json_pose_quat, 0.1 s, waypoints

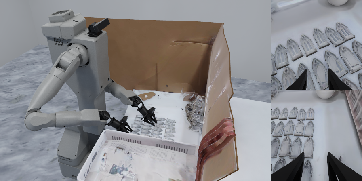R 439 -263 125, 86 12 -50, 8 -99 -9, 37. L 561 -80 92, 78 -21 -59, -32 -94 -9, 31. Camera 887 -1392 1306, -28 78 -56, 94 34 0
{"right": {"position": [0.439, -0.263, 0.125], "rotation": [0.059, -0.867, -0.013, -0.494], "gripper": 0.037}, "left": {"position": [0.561, -0.080, 0.092], "rotation": [0.033, 0.875, -0.168, 0.453], "gripper": 0.031}}

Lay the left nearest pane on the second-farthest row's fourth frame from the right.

{"right": {"position": [0.439, -0.262, 0.125], "rotation": [0.060, -0.868, -0.012, -0.493]}, "left": {"position": [0.553, -0.079, 0.095], "rotation": [0.035, 0.872, -0.169, 0.458], "gripper": 0.032}}
